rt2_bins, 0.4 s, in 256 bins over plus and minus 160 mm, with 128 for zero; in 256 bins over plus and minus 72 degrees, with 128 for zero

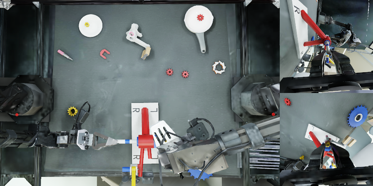R -141 -77 175, 2 -3 -100, -87 -49 -1, 17. L -152 92 145, 1 -100 0, 27 1 96, 14. Camera -21 -3 832, 6 1 -100, 0 -100 -1

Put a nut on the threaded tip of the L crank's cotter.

0 128 127 131 128 128 148 97 128 128 128 128 128 128 218
